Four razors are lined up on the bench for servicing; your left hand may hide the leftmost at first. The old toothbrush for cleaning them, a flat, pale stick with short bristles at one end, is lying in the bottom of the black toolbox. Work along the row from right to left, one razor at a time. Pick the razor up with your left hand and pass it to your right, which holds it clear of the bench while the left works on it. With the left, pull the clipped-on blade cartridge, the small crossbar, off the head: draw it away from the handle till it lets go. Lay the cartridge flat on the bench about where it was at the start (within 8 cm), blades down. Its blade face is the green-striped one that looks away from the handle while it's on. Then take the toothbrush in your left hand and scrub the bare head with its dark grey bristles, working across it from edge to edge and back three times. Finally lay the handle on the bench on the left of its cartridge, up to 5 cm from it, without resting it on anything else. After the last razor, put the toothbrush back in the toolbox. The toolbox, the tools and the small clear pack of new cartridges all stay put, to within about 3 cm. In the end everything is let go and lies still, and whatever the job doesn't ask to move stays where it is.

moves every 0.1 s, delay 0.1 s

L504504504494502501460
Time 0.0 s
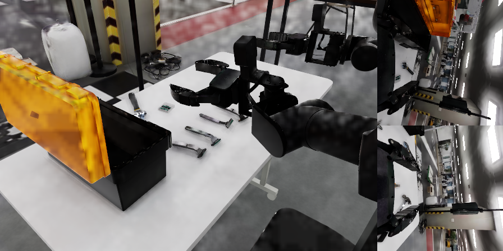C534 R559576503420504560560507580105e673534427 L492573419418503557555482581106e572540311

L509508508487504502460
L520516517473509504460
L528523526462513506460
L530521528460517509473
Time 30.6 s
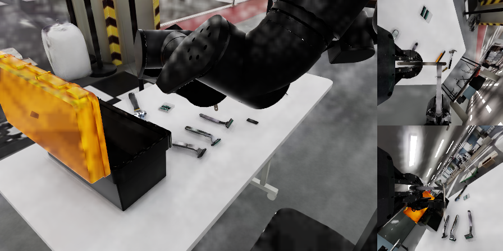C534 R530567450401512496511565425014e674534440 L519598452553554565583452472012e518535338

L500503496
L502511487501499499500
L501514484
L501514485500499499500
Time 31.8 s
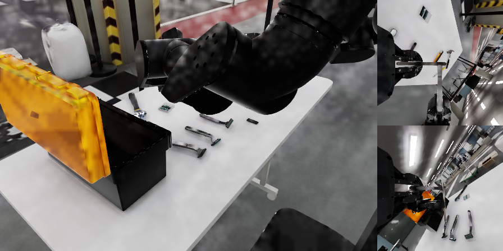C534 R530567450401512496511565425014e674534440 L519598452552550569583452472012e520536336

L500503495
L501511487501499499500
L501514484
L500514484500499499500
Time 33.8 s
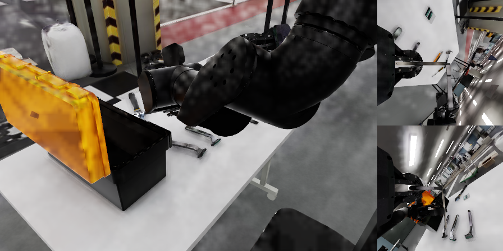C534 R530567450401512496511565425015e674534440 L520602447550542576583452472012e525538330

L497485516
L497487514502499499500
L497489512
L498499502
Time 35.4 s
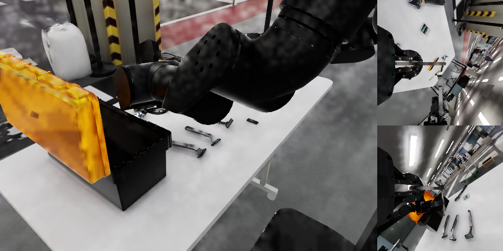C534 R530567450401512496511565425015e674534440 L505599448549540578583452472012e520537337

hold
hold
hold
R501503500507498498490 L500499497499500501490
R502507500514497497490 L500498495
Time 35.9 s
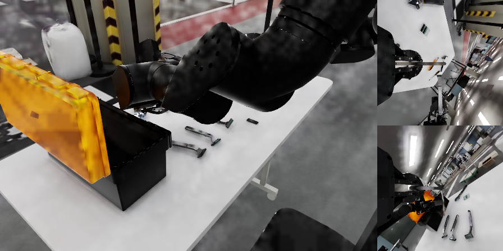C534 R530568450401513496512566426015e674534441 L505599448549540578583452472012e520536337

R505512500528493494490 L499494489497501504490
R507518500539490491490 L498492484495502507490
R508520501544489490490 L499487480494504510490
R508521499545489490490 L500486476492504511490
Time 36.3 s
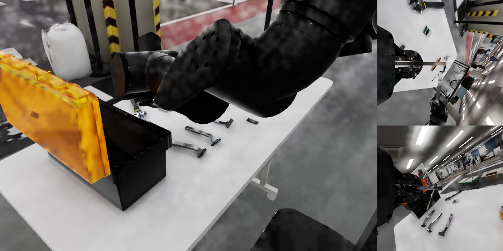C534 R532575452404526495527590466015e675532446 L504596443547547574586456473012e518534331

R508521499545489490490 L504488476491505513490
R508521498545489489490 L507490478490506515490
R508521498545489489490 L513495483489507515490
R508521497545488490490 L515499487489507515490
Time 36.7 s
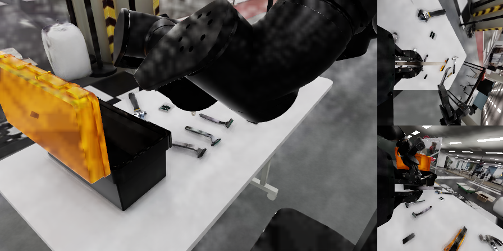C534 R536585453410543505542583536015e676530451 L505593434541566563591470473012e514529322

R508523498545489489490 L516503495490506514490
R509525499545489489490 L516507500492505512490
R509525498545489489490 L516509505495504508490
R510526499545489488490 L514510507496503505490
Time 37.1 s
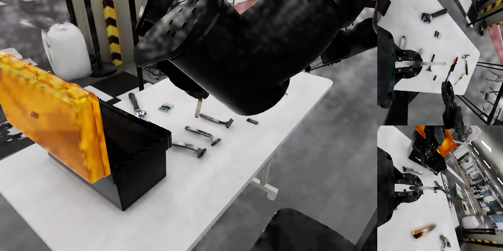C534 R540594454415547523541531586015e673532452 L510595431531581550594483470012e512527323

R508525498543489489490 L509511510498501503490
R507523498542490490490 L507511513
R506519497530493492490e490508494 L504511509
R503513497518495495490 L504509508
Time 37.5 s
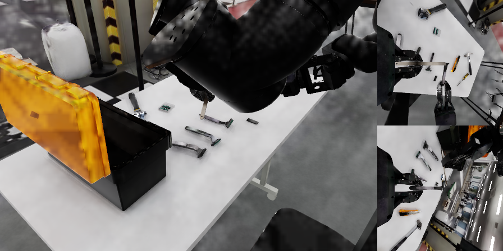C534 R543603455417539539528468591015e668535453 L514599435529583547594485469012e513529328

R501505500509498498490 L502506506
R501502499 L502503504
L500502502
hold
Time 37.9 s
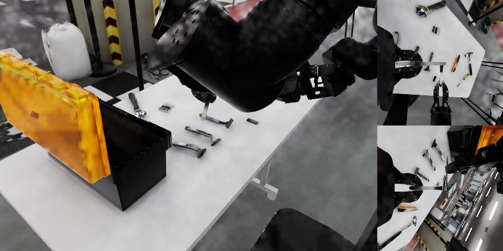C534 R544606455417537541524456587015e667536451 L515601437529583547594485469012e514531330

hold
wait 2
L500503501501500501507
L501505502502500501500
L503506501
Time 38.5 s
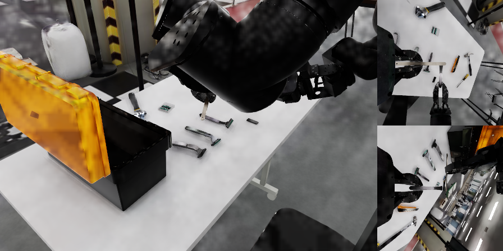C534 R544606455417537541524456587015e667536451 L515602438528583549594487468012e514531330

L502506501
L502502505499500501500
L503498508
L504495510499500501500
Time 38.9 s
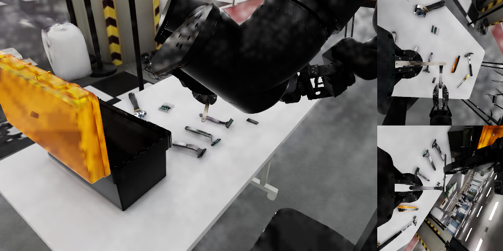C534 R544606455417537542524456587015e667536451 L516603439528583548594487469012e514532332

L503495509498500501500
L501498502
L499502495
L496507485498500500500
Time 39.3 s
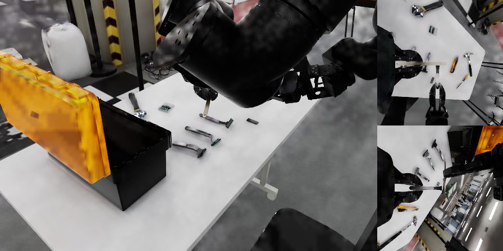C534 R544606455417537541524456587015e667536451 L516602441527584547594488469012e514532335

L496509480
L497507483498501500500
L498505487
L500500498499500501500
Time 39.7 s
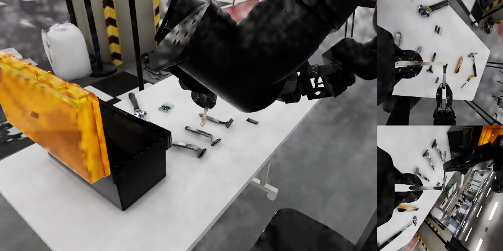C534 R544606455417537541524456587015e667536451 L515605435527585545594487469012e514531331

L502498505
L505493515499501500500
L505491518
L504491516499500501500
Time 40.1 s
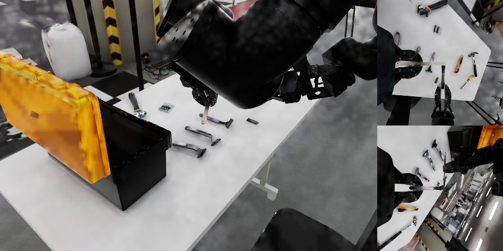C534 R544606455417537541524456587015e667536451 L516604438526586543594487469012e513531334

L503495511498500501500
L501499502
L498502494498501500500
L496507484
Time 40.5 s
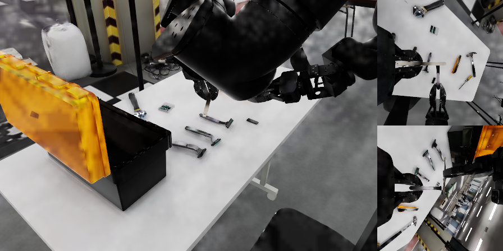C534 R544606455417537541524456587015e667536451 L516602441526587542594487469012e513531338

L495509481498500501500
L496509482
L497505488
L499501497499500500500
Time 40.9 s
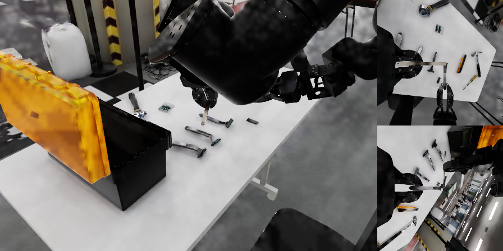C534 R544606454417537541524456587015e667536451 L515605435525588539594487469012e512530335

L501497505498500500500
L504492514
L505491518499500501500
L504492516499501501500
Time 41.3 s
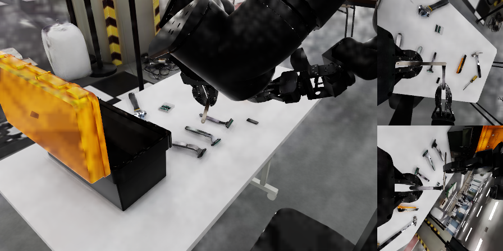C534 R544606454417537541524456587015e667536451 L516604438525589538594487469012e512530338

L503494512498501501500
L499500501
L499503494
L496507484498500500500
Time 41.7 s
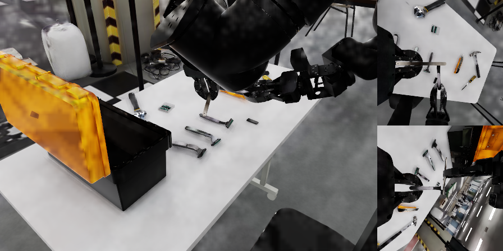C534 R544606454417537541524456587015e667536451 L516602441524590536594488468012e511530343

L496509480
L497508483498500500500
L498506487
L500500498499500500500
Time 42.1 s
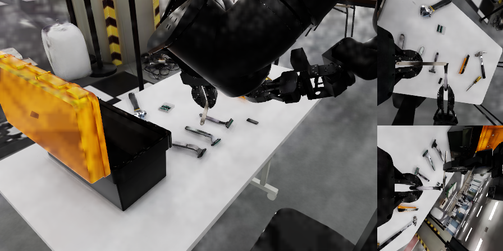C534 R544606454417537541524456587015e667536451 L514605435523591534594487469012e511530339

L503497504498501500500
L505493513
L505491518499500501500
L504493515
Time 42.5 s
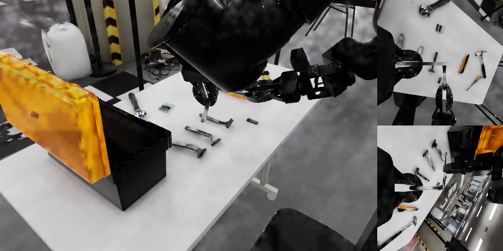C534 R544606454417537541524456587015e667536451 L516604438523592532594487469012e510529342

L503495512499500501500
L498500500
L497502492
L497502489
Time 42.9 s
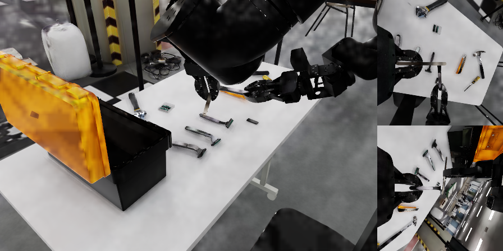C534 R544606454417537541524456587015e667536451 L516602441522592531594488469012e510529347

L498498493
L496494490
L494492483
L495494483
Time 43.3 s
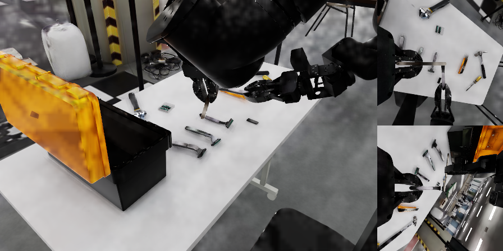C534 R544606454417537541524456587015e667536451 L515601437522592531594488469012e509529343

L497495488
L499497494e495495495
L500499497e496496499
hold
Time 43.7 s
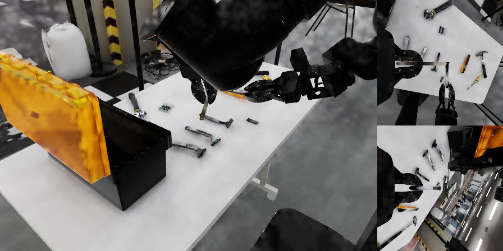C534 R544606454417537541524456587015e667536451 L514600433522592531594487469012e508527339

hold
hold
hold
L505506494498501501490
L510512489496501502490
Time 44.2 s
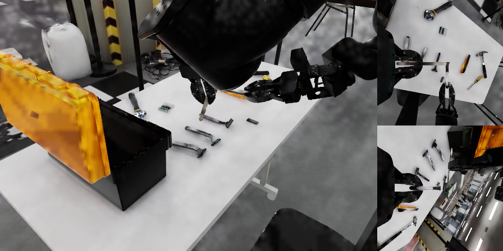C534 R544606454417537541524456587015e667536451 L514600432522593531594488469012e508527338

R503504496496504500490 L523526476492501505490
R507508492492508501490 L534536467489502508490
R517519482482516502490 L542542464488503507490
R525529475475523502490 L539543466488503506490
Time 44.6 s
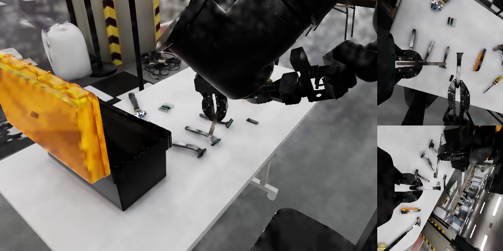C534 R545607452420539545533465588015e667537446 L522612422513597519595494469012e513531339

R526534473475523502490 L527542476492502503490
R525536476478521502490 L515540486496501501490
R518537485487514500490 L504530493
R511536491494506499490 L503522497
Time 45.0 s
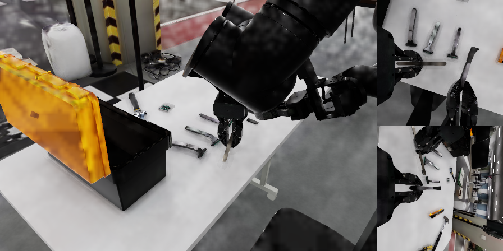C534 R554619443433552552559496580015e666539431 L531627414509599510594495467012e520537340

R505528498498502499490 L500513499
R503520501 L501508498
R501512501 L501504500499500500517
R501508501e494503507 L501502500499500500517
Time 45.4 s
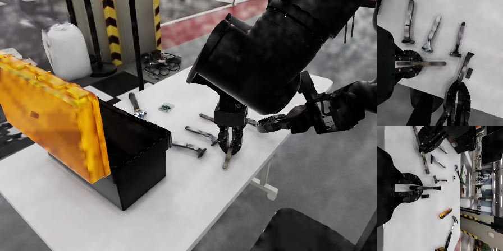C534 R556629441435554553562498578015e661541427 L531632414509599509594495467013e521537340

R501504501500500500514e496503510 L500501500500500500514
R501503500500499500510 L500501499500500500506
R502503499500500499508
R502502500
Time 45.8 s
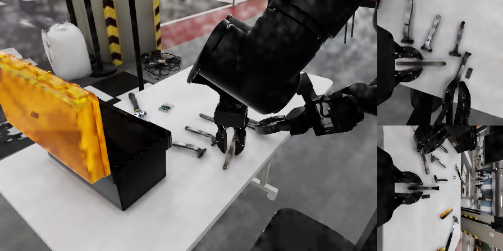C534 R555630442435554553563499578022e660542429 L531632414509599509594495467027e522538341

R502502500
R501502499
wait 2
R503495498 L500494499
R505490497 L499488499
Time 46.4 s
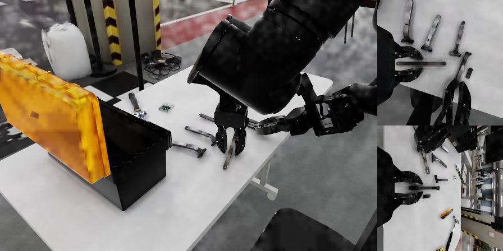C534 R556630442435555553563498578023e661542429 L531632414508599509594495467028e521537340

R506477499493501503510 L499478505502505500500
R506468503487503506510 L498471510504509500500
R503463515478506512507 L497478518509521499500
R499464522470508516500 L498487525512532498500
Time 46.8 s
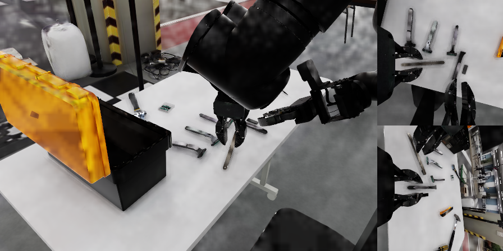C534 R557621442434558547565514575031e668538433 L531624416511599512590496457028e516533340

R498463530468510517500 L493494525510536503500
R497462531467510518500 L493496526508537507500
R498462532467510518500 L495498526503537513500
R498463532468510518500 L494498527500536518500
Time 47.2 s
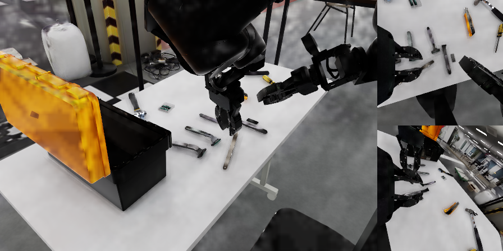C534 R556607452424559526564562545033e679529444 L530622427514597518557507418028e504522345

R497462532468510518500 L498497529499537519500
R498463532467509517500 L495498526499536521500
R498464531469509516500 L495497527497537518500
R498466530471509516500 L496498527495538514500
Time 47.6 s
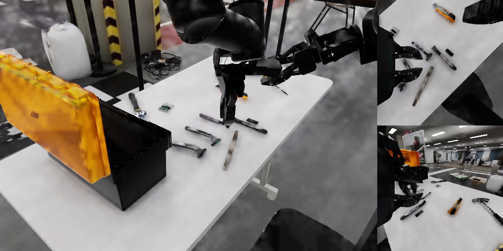C534 R555593463412547510547588496033e685519456 L529621438496599514503515401028e501514364

R498476521480506511500 L491496530494537510500
R501488517489503506500 L492496528492535507500
R501494507494501503500 L491496523494525505500e510490525
R502500504 L493497515497516504500e508499513
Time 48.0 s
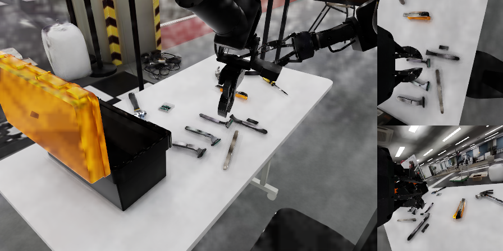C534 R554584470407536505532589468033e687515461 L528620449490599509452503412028e503506380

L499500506499506501500
L502499504
L501499502
L502499502
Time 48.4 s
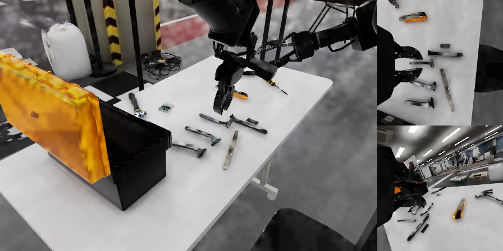C534 R554584471407536505532589467033e687515461 L527620451488599508444500417028e505506383

L502499502
L502499502
L501499501
hold
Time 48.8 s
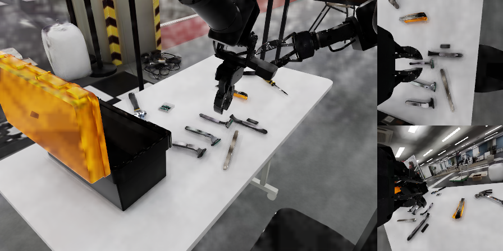C534 R554584471407536505532589467033e687514461 L527620451488599508444500417028e505506383

hold
L500505501
L499510501
L498520501
L497528500
L497525499e515522499
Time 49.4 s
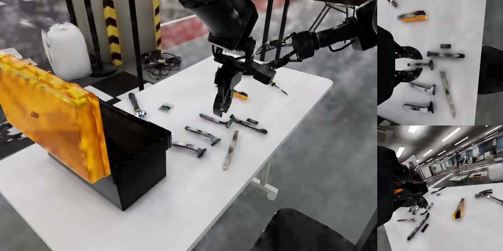C534 R554584471407536505532589467033e687514461 L527625453489599509444501417028e507508384

L497520498e512520496
L499512499
L499506500
L500502501500501500472
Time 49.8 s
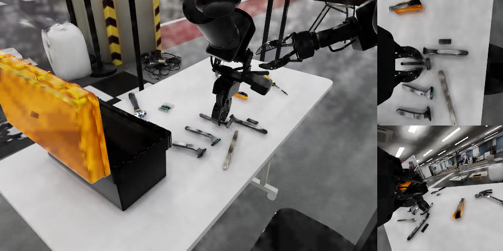C534 R554584471407536505532589467033e687514461 L526632452489599508444500417028e512514384

L500502500499501500472e503508496
L500501500500500500482e503508495
L500502499500499499490
L499501498500500500490
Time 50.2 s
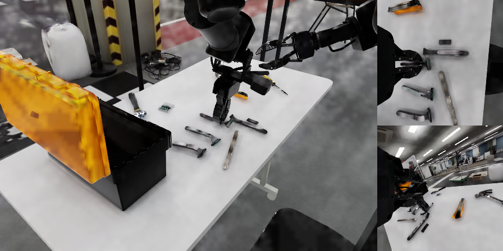C534 R554584471407536505532589467033e687514461 L526632453489599508443500418011e513516383

L500501499500500500490
hold
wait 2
L500494499
L500486499
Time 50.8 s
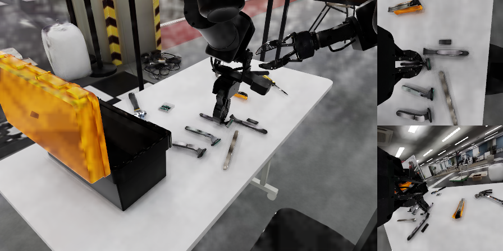C534 R554584471407536505532589467033e687514461 L526632452489599508443500418011e512516383

L498474502500494496490
L498465504501489492490
L495471505502478482490e484501475
L496481504502468473490e490510470
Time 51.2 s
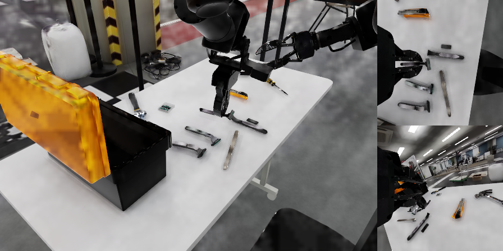C534 R554584471407536505532589467033e687514461 L526623452498600506454505411011e507513378

L493489501501462469490
L494490502501461468490
R497502497506498498500 L492491502500460469490
R495503494512496497500 L491492502500459470490
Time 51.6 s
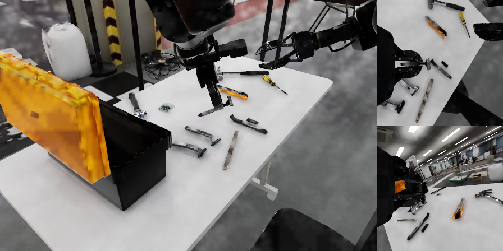C534 R554585471407537505534589469033e686515461 L525617452537591517512514402011e504518365

R487504486523493494500 L491492502498456478490
R483507481532489491500 L490492500495454485490
R479505476535487491500 L496486501494453490490
R479507477537487490500 L496485501492452492490e518521469
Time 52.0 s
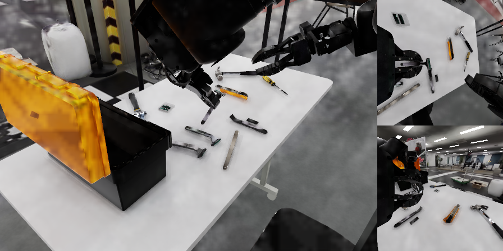C534 R551589466412546510547588511033e683519459 L520615452541581542573498432011e506525351

R478508476537487490500 L497484501491453492490e529528482
R479509477537487490500 L496484502492452491490
R479510476537487490500 L496484503492454486490
R479510476537487490500 L496486501492455481490
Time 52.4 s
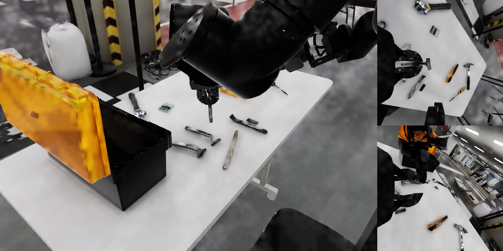C534 R544593458417551522552556565033e675528456 L517610452516585551599483497011e519535346

R479510476537486489500 L492488501493456475490
R478509476538486489500 L493490500494456470490
R478508477537487490500 L491492499494457470490
R479509476535487490500 L493492500495459471490
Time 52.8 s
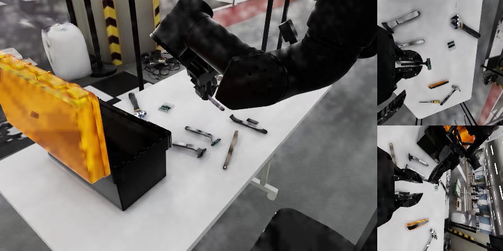C534 R537598450420549536541501591033e664536454 L515606452514586550571456555011e540544357

R484506482525490493500 L491495496494467477490
R488503487515494496500 L496498495495474481490
R494500494508497498500e493504494 L499501497498489491490
R496498495 L501500500500498498490
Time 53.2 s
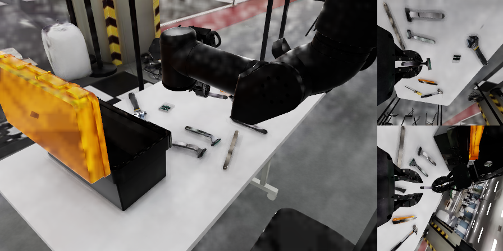C534 R532601444420544542529467590033e655541452 L513604451517584551531446578011e543545357

R498499498 L499499501
R498498498 L498498501
R498498498 L499498501
R498498498 L499498502
R499499499 L499498501
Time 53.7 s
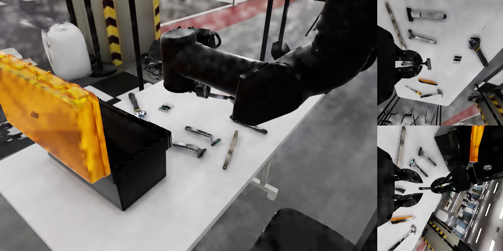C534 R531601444420543542528466590033e655542451 L513604451518584551530446579011e544545357

hold
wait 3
R495502503499499501500
R490504507498499501500
R483509514498499501500
